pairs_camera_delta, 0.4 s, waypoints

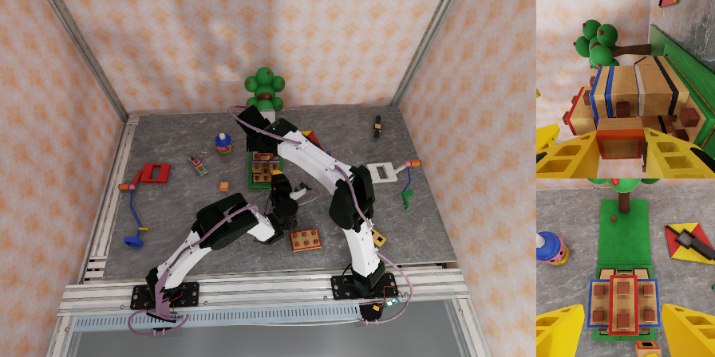R -9 -121 964, -1 -14 99, 100 -1 1, 62. L 28 -7 1022, -20 -84 50, -1 52 86, 31. Camera 956, 0 -52 -85

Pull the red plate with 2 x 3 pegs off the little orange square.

R: position x=+0 y=+6 z=+30 rotation rx=+0.2 ry=-0.2 rz=+0.0 grip=-1 | L: grip=-31
